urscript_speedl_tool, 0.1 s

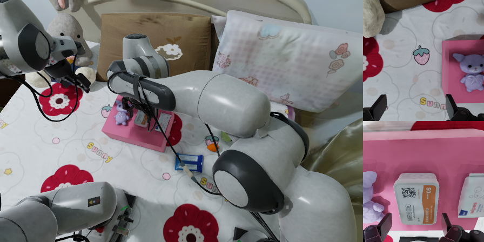R -181 714 320, -12 92 -37, 96 1 -29, 78. L -414 602 402, -1 100 -1, 96 1 -29, 89. Camera 867, 0 92 40, 100 0 0

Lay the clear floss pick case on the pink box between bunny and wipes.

speedl(in_tool([-0.117, 0.094, -0.131, 0.00, 0.00, -0.03]), a=5) # right
rq_move(1) # right
speedl(in_tool([0.000, 0.000, 0.000, 0.00, 0.00, 0.00]), a=5) # left
rq_move(0) # left
